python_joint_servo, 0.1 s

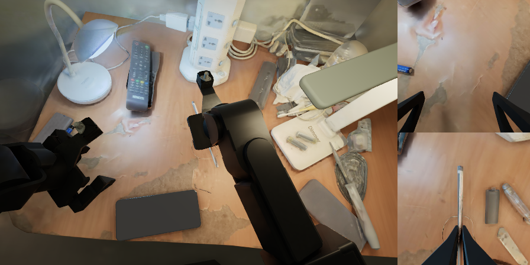R joints -38 5 23 -64 -16 -6 78, 580 -125 53, 34 7 -94, 21 -98 0, 6. L joints 34 -17 -27 70 35 -35 -70, 518 106 48, 26 -42 -87, -80 -59 4, 88. Camera 399 -29 480, 38 -17 -91, -13 -98 13
right.servo_j([-0.665, 0.080, 0.395, -1.119, -0.286, -0.108, 1.365])
right.gripper.move(0.006)
left.servo_j([0.592, -0.288, -0.467, 1.227, 0.607, -0.609, -1.214])
left.gripper.move(0.088)

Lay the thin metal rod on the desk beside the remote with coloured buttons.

right.servo_j([-0.694, -0.015, 0.405, -1.057, -0.216, -0.252, 1.356])
right.gripper.move(0.000)
left.servo_j([0.643, -0.285, -0.431, 1.163, 0.566, -0.509, -1.219])
left.gripper.move(0.089)
